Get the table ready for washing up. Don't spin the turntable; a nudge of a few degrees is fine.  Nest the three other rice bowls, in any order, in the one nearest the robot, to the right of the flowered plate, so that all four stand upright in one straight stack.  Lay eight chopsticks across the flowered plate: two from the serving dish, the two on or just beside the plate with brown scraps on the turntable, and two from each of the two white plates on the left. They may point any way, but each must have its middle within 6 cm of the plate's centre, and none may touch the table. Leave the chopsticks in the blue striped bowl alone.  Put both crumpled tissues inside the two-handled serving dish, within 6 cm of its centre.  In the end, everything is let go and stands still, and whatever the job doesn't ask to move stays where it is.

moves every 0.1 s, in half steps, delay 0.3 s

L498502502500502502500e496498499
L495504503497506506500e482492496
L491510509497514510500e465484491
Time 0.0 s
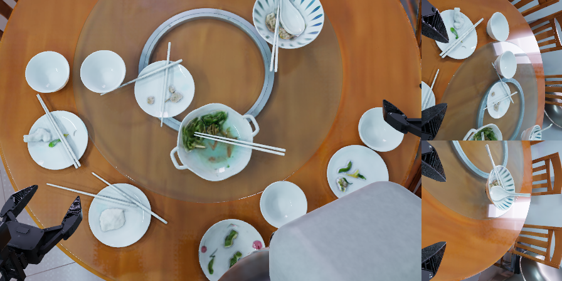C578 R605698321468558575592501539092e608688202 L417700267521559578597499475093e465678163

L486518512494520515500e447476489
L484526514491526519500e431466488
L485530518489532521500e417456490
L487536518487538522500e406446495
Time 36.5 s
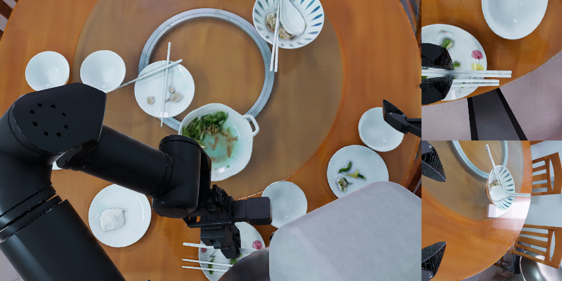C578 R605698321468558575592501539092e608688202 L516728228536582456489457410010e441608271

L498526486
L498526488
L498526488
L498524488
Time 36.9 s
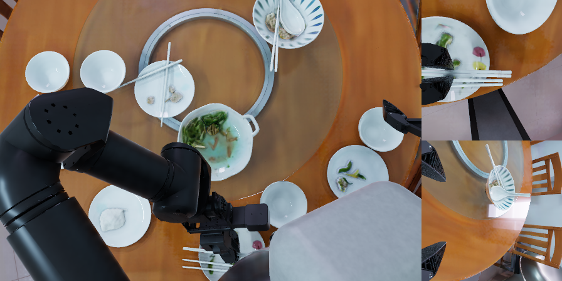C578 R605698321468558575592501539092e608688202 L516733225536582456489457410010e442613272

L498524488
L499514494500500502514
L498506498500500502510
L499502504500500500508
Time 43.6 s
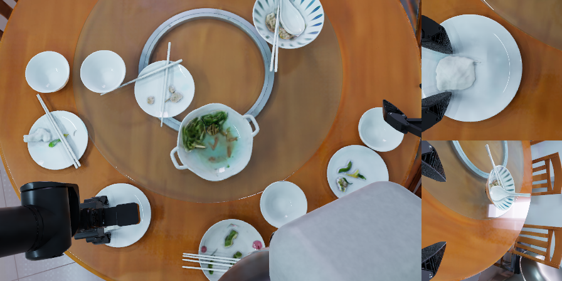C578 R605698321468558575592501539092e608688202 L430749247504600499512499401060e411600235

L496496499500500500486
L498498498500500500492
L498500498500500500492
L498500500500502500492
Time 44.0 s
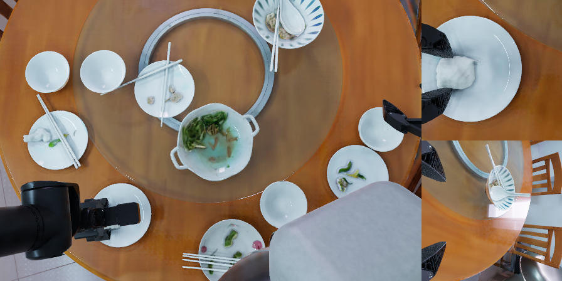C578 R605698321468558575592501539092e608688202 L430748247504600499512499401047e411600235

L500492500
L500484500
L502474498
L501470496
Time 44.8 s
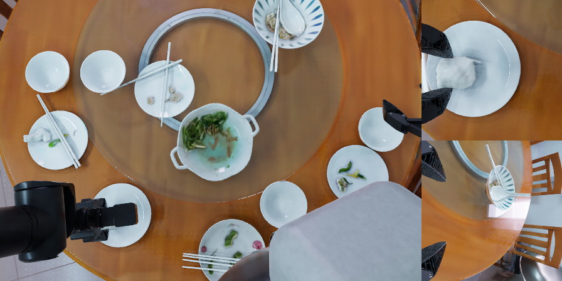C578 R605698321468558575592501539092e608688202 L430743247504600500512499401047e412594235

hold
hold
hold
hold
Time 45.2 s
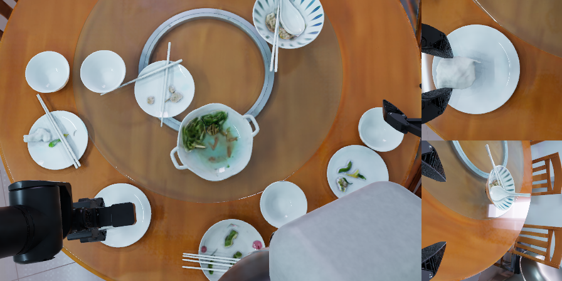C578 R605698321468558575592501539092e608688202 L430740247504600500512499401047e414591235

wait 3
L499500506502498502490e502500502
L496496526501498504490e507498511
L495490554505500507490e513494524
L495484582509502511490e521490535
L504478604509502511490e530490545
L522472618511502512490e537490554
L541468625511502510490e542492558
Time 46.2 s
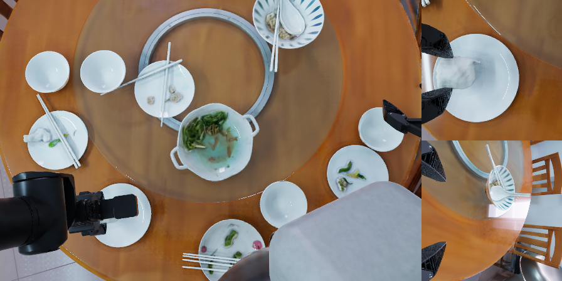C578 R605698321468558575592501539092e608688202 L429738253500600501513501401047e416590238

L570468623509502505490e548494561
L593468616508502503490e554498562
L619468599506504499490e558500561
L640468580503504494490e560502559
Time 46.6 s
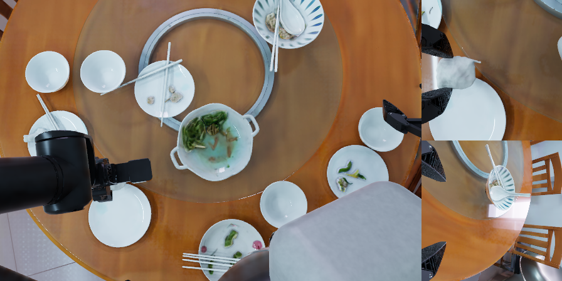C578 R605698321468558575592501539092e608688202 L435733275493600506514507401047e423588248

L652468557499504492490e559506553
L654470538497506492490e558508548
L651472517495506489490e555510542
L639472501493506489490e548510533
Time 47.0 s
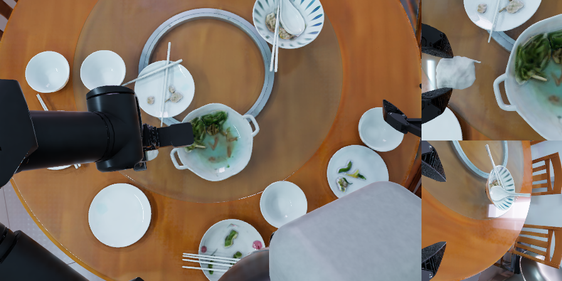C578 R605698321468558575592501539092e608688202 L458726291494600507514508401047e434588260

L616476492493506489490e539508526
L590480490495504491490e530506518
L551488495e519506511
L522496503e507504505
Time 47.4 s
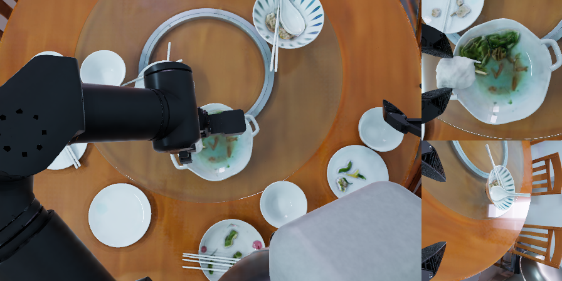C578 R605698321468558575592501539092e608688202 L486721293500600503511502401047e444589267

L505500505
hold
L499500504
hold
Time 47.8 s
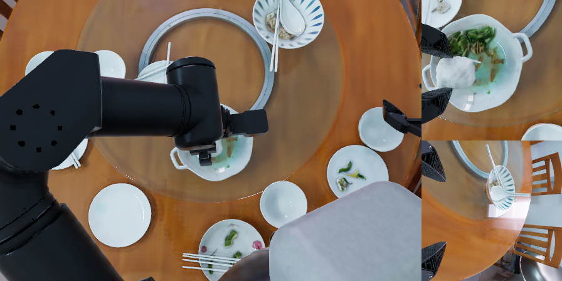C578 R605698321468558575592501539092e608688202 L496719291503600500510500401047e448590270

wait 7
L500512500
L500524500
L500530498
L500530498
L498532498
L499532496
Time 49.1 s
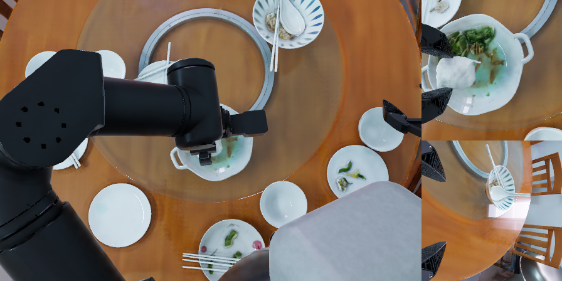C578 R605698321468558575592501539092e608688202 L495722292503600501510501401046e448592271

L499532496
L500528498
L500528498e495530505
L500530498e495532505
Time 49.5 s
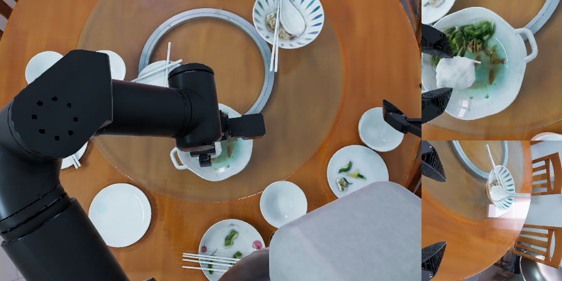C578 R605698321468558575592501539092e608688202 L495728292503600501510501401046e449597273

L503532496
L502524498
L500524498
L500524500
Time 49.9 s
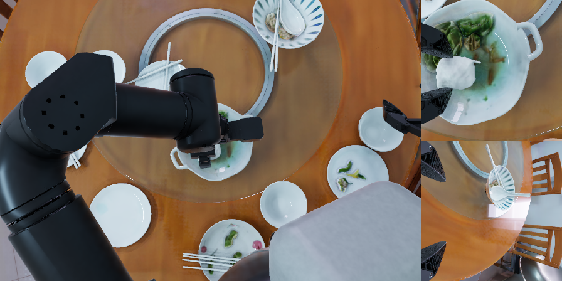C578 R605698321468558575592501539092e608688202 L495733292503600501510501401046e449602274

L498516498
L500506498498500500518
L502502500500500500518
L500502498500502500514
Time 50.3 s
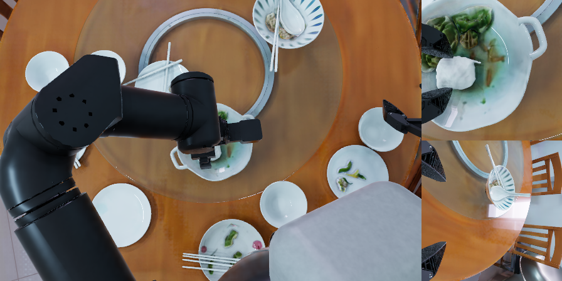C578 R605698321468558575592501539092e608688202 L495738291503600501511501401046e449605275

L501502496500502500506e494506499
L501500496
L503500496
L503500496
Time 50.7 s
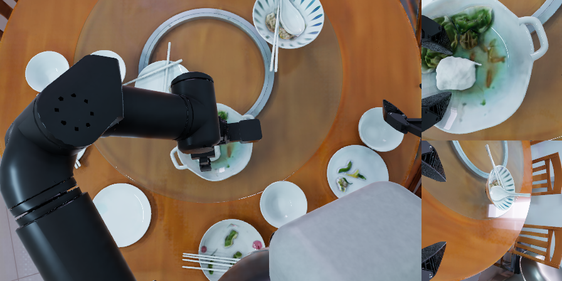C578 R605698321468558575592501539092e608688202 L495738292503600501510501401062e450606275

L503500496
L503488496
L501476496
L502468498
L502480498
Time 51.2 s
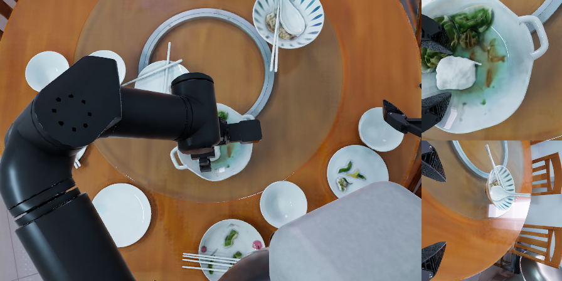C578 R605698321468558575592501539092e608688202 L495738292503600501510501401063e449606275

L502480498
L501474496
L502468500
L502468498
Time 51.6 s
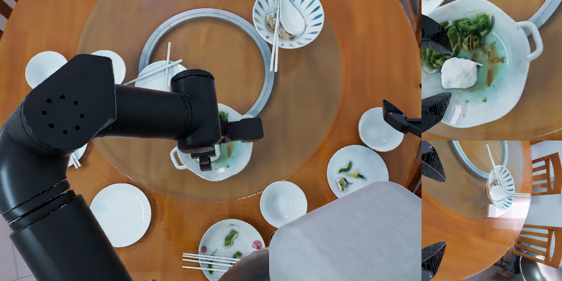C578 R605698321468558575592501539092e608688202 L495734292503600501510501401063e448603274

L500474498
L500486498
L500496498
L501500496
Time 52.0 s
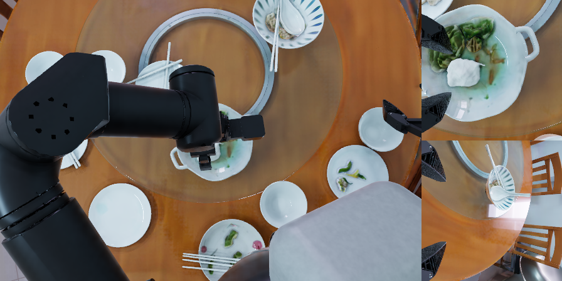C578 R605698321468558575592501539092e608688202 L495728292503600501510501401063e447600273

L501500496
L501500496
L501500496
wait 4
L495500505500494498500e492500497
L483498522503478494500e475502488
L459498549507456491500e453506475
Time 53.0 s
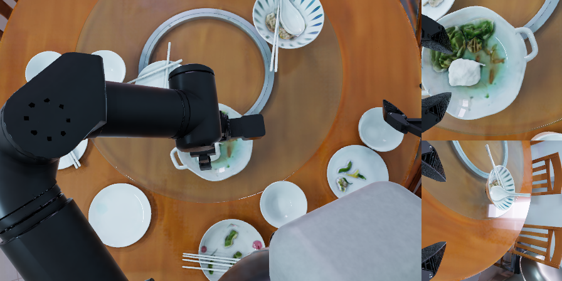C578 R605698321468558575592501539092e608688202 L495727292503600501510501400063e446599272

L429496573510438487500e433510462
L399496589512420486500e418514448
L363496596516406486500e410518435
L330498589518396488500e408524423
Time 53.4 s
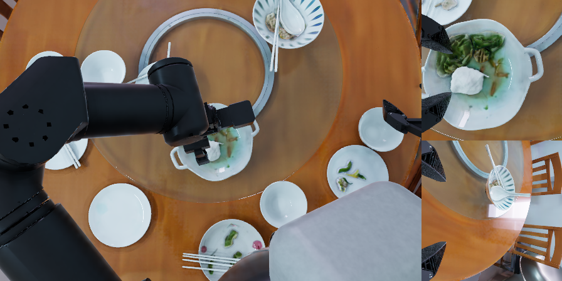C578 R605698321468558575592501539092e608688202 L491727297508600504531501405063e440599268

L296502571516390490500e411530413
L274508541513388492500e418534406
L260514509509388495500e429536401
L268522472505396497500e443538405
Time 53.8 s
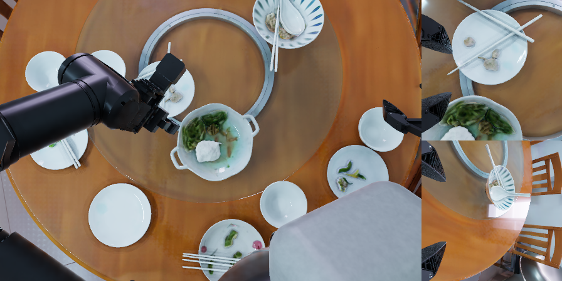C578 R605698321468558575592501539092e608688202 L463726314510597521584504446063e423603255

L289526446502406498500e454536411
L326528429498420498500e466532423
L372522434498440498500e478526442
L421514457498466500500e489516464
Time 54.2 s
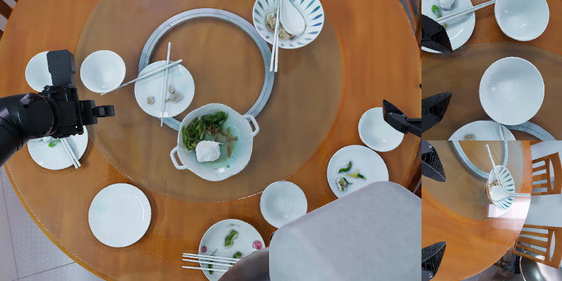C578 R605698321468558575592501539092e608688202 L418729314494596528598501519063e410610237

L466506481498486502500e496506487
L490500497
hold
hold
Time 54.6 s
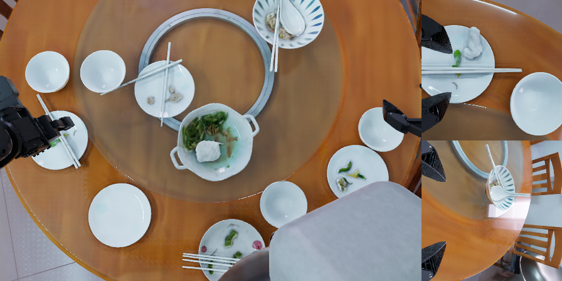C578 R605698321468558575592501539092e608688202 L397733304486596523585500552063e406614226

hold
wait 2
L500512500502500500468
L500524500500500500468
L503532494498500500474
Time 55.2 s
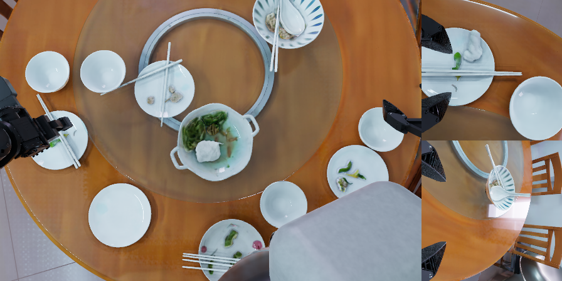C578 R605698321468558575592501539092e608688202 L396733303485596523585500553063e406615227

L501532496500500500490
L501534496
L499522496
L499522496
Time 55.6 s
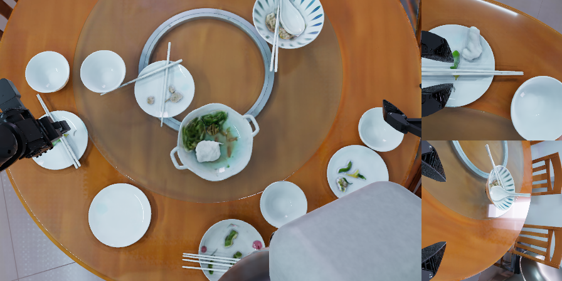C578 R605698321468558575592501539092e608688202 L396737304485596523585500553033e406616229

L498526498
L499524496
L498516498
L500514500
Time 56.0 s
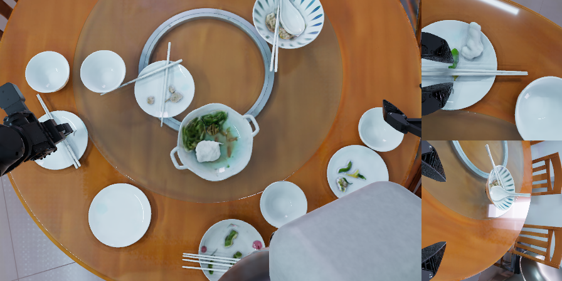C578 R605698321468558575592501539092e608688202 L396742303485596523585500553031e407617231

L500508500500500500469
L500504498500500500469
L498500500500500500478
L498500500500500500490
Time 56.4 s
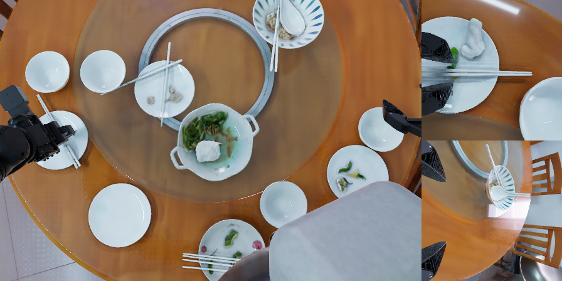C578 R605698321468558575592501539092e608688202 L396745303485596523585500553027e408618233

L500502500500500500490
L500502500500500500490
L496488497
L493478495
L494480497
L498480498
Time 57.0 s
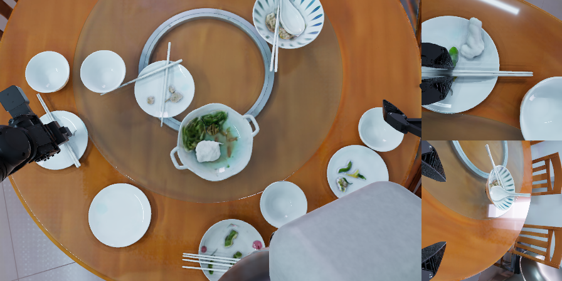C578 R605698321468558575592501539092e608688202 L396745303485596523585500553011e408618233

L499474496
L498470498
L500470498
L500470498
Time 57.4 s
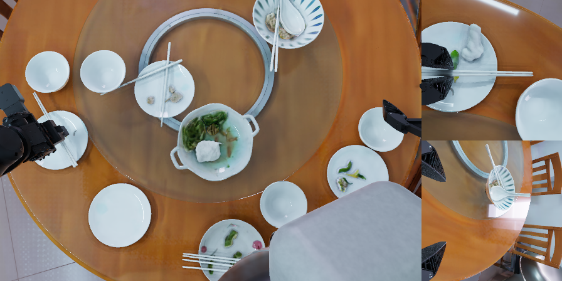C578 R605698321468558575592501539092e608688202 L395740303485596523585500553011e407617230

L498470498
L498472500
L500478500
L500478500
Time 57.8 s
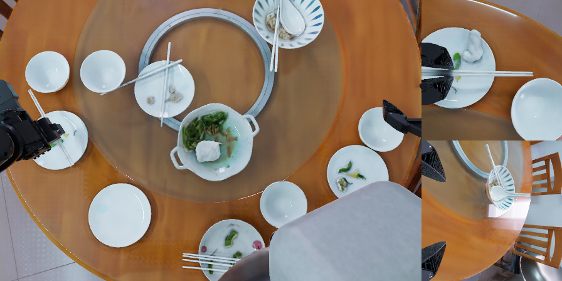C578 R605698321468558575592501539092e608688202 L395734303485596523585500553011e405615226

L500474498
L500470500
L502468502
L502468502
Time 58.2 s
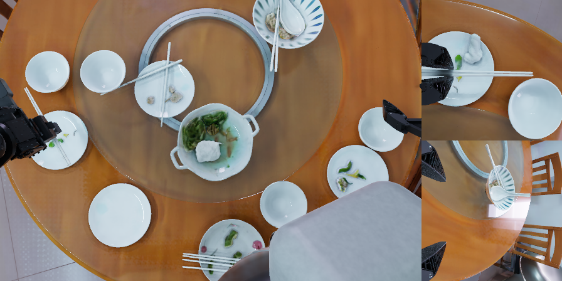C578 R605698321468558575592501539092e608688202 L395729302485596523585501553011e405614223

L502468502
L502470502
L502476502
L502486500
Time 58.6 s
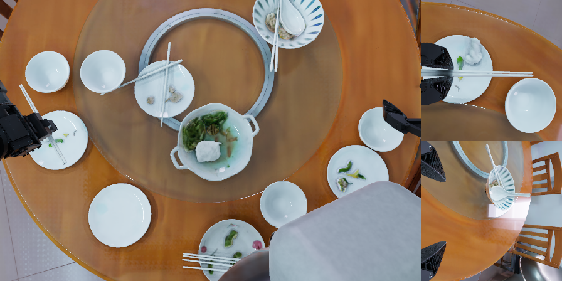C578 R605698321468558575592501539092e608688202 L395723302485596523585501553011e404614220

L502496500
hold
hold
L512500504500506498490e501498506
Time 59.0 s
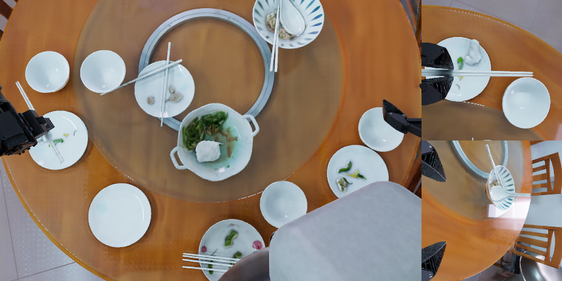C578 R605698321468558575592501539092e608688202 L395719303485596523585500553011e404614218

L548500519500522498490e504492517
L596500534502544498490e507486535
L654500540503568496490e513480550
L703506524499584494490e519478565
L743514493494598487490e527482579
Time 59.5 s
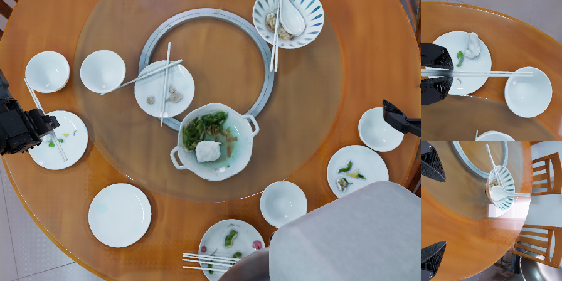C578 R605698321468558575592501539092e608688202 L401719305488596525590499544011e405613221

L766520448488610484490e535486586
L767522398484614482490e542494589
L753520349478616481490e550502590
L718512312474616482490e556510589
